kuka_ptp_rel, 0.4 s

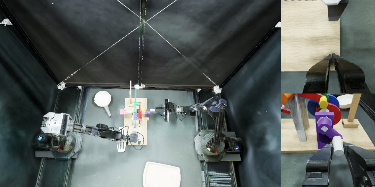R joints -53 24 49 -53 -67 9, 222 -97 66, 7 97 -22, 100 -5 7, 15. L joints 1 11 35 2 23 -1, 14 73 21, 1 -36 -93, -100 -1 0, 0. Camera -218 11 1249, 43 -1 -90, 2 -100 2

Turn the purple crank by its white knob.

R: PTP_REL {A1 0.11, A2 -0.06, A3 0.16, A4 0.16, A5 0.21, A6 -0.12}
R: GRIP(0.0)
L: PTP_REL {A1 -0.10, A2 -0.03, A3 -0.01, A4 0.08, A5 0.04, A6 -0.17}
